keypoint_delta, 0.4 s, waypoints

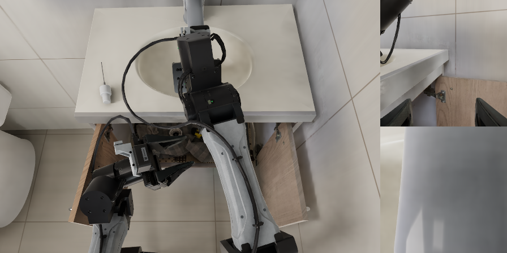R 7 526 395, -8 61 79, 99 0 11, 17. L -15 527 180, 93 -20 30, 31 0 -95, 56. Camera 981, 0 91 41, 100 0 0

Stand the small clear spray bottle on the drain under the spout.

R500499500482502498519502502 L500500500502500495499500504
